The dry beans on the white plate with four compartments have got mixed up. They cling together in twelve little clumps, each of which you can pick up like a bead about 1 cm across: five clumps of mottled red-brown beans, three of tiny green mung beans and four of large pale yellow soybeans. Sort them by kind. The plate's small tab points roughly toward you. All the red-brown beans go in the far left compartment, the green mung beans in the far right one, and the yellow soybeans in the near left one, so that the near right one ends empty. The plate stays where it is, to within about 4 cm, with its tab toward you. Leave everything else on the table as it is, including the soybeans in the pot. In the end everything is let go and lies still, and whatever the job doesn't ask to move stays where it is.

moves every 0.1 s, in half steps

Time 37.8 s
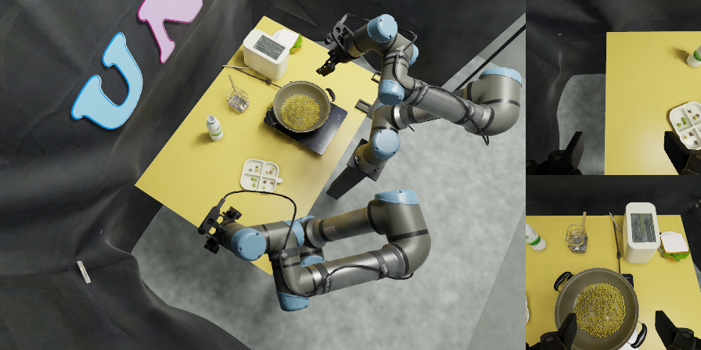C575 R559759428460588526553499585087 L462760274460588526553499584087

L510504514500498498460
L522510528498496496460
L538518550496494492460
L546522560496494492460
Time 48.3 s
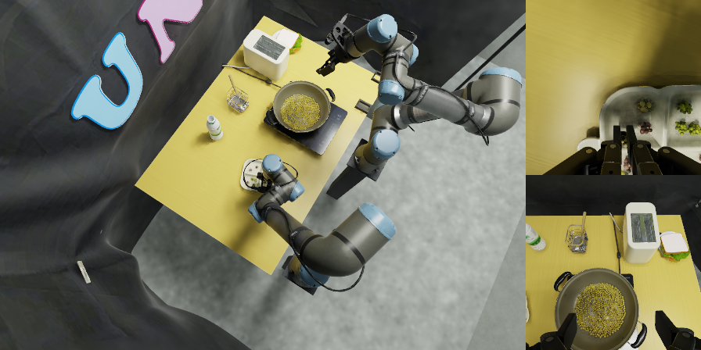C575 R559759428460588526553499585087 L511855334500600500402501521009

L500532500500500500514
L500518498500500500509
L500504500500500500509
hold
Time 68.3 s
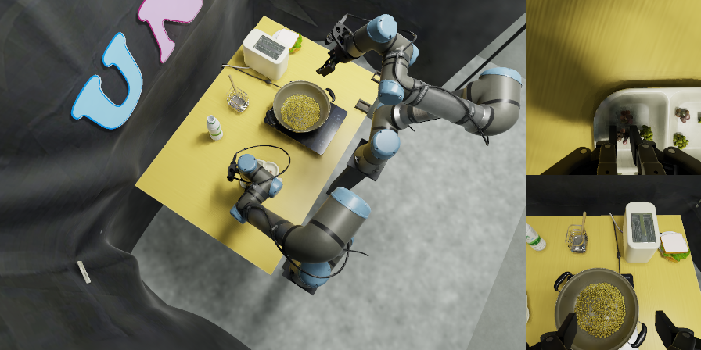C575 R559759428460588526553499585087 L488857333501600500521500598018

L536450504
L572458508
L600478512
L600490512
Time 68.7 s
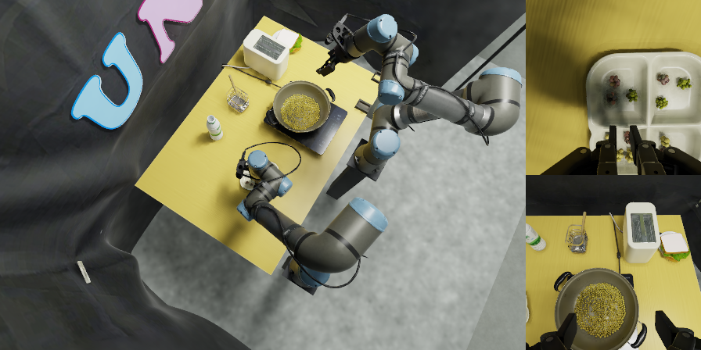C575 R559759428460588526553499585087 L500851334501600500521500598018

L566500506
L530498502
L500498500
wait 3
L492520502
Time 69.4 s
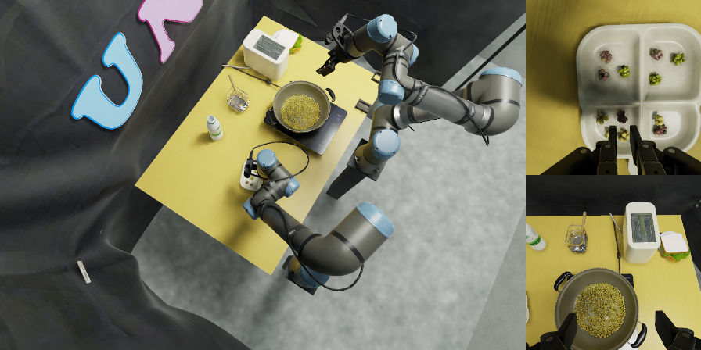C575 R559759428460588526553499585087 L506851335500600500521500598018

L482540502
L484546500
L494538498
L500522498
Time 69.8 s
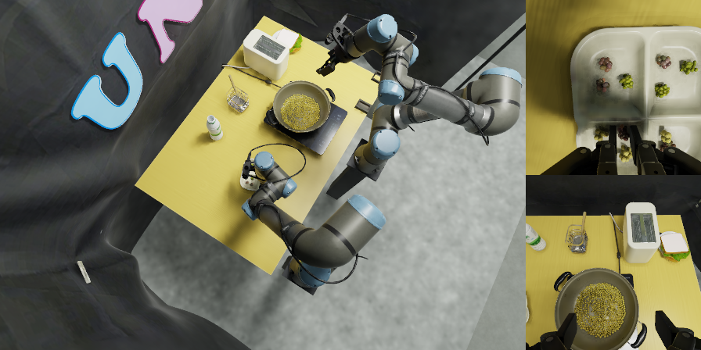C575 R559759428460588526553499585087 L504858335500600500521500598018

L500516496
L500506496500500500481
L502504498500500500481
L502502500500500500483
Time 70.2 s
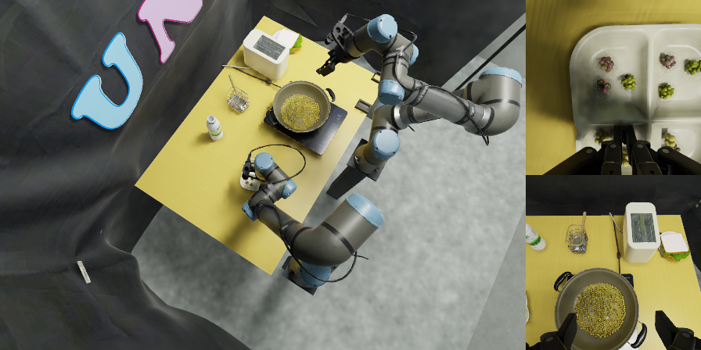C575 R559759428460588526553499585087 L504859335500600500521500598009

L500502500500500500491
L500502500500500500491
L500502498498500500491
hold
hold
